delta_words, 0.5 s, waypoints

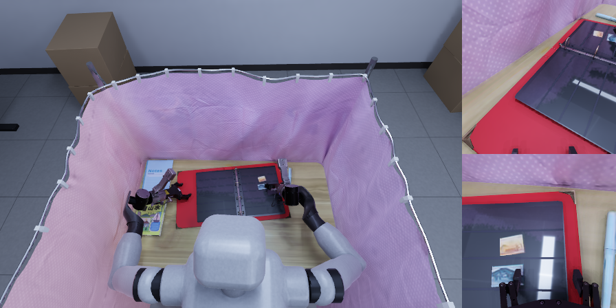R 189 1214 652, -14 77 62, 99 10 9, 71. L -273 1220 632, 61 62 50, 63 0 -77, 71. Camera 1240, -2 82 57, 100 3 0

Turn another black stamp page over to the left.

R left 2 down 6 tipaway 0 L down 4 tipaway 0
